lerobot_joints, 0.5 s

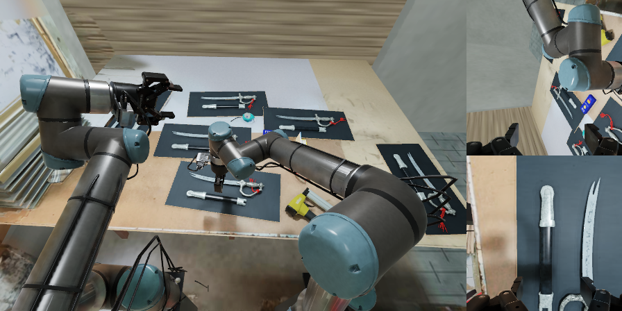R joints 122 -77 104 -117 -90 -230, 392 94 138, 0 0 -100, 99 -14 0, 73. L joints 87 -115 112 -138 -139 -58, 405 212 546, 46 -79 -41, -21 36 -91, 82. Camera -114 61 956, 63 -2 -78, 0 -100 2
{"right_j1.pos": 121.7, "right_j2.pos": -76.9, "right_j3.pos": 104.2, "right_j4.pos": -116.8, "right_j5.pos": -89.9, "right_j6.pos": -230.0, "right_grip.pos": 84, "left_j1.pos": 86.5, "left_j2.pos": -114.9, "left_j3.pos": 111.7, "left_j4.pos": -137.7, "left_j5.pos": -139.3, "left_j6.pos": -58.1, "left_grip.pos": 93}

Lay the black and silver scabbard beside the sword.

{"right_j1.pos": 119.5, "right_j2.pos": -83.4, "right_j3.pos": 99.6, "right_j4.pos": -106.4, "right_j5.pos": -89.8, "right_j6.pos": -232.2, "right_grip.pos": 100, "left_j1.pos": 86.5, "left_j2.pos": -114.9, "left_j3.pos": 111.7, "left_j4.pos": -137.7, "left_j5.pos": -139.3, "left_j6.pos": -58.1, "left_grip.pos": 94}
